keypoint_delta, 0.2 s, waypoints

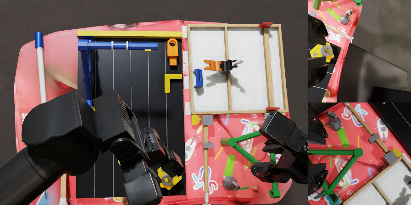R 322 786 -20, -19 98 1, 57 10 81, 37. L 81 732 -59, 42 80 -42, -88 25 -41, 24. Camera 858, 8 99 14, 100 -8 0

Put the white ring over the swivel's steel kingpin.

R500500500503500503498499496 L501500506517487492488500486
